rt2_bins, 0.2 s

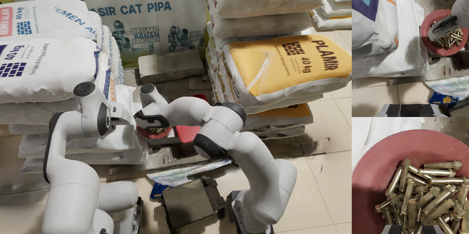R 473 163 204, -3 1 -100, 43 -90 -2, 17. L 301 322 473, 6 0 -100, -4 -100 0, 17. Camera -152 43 1302, 50 -1 -87, -5 -100 -2

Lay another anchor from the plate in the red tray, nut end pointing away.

0 129 129 127 128 128 128 193 128 128 128 128 128 128 196
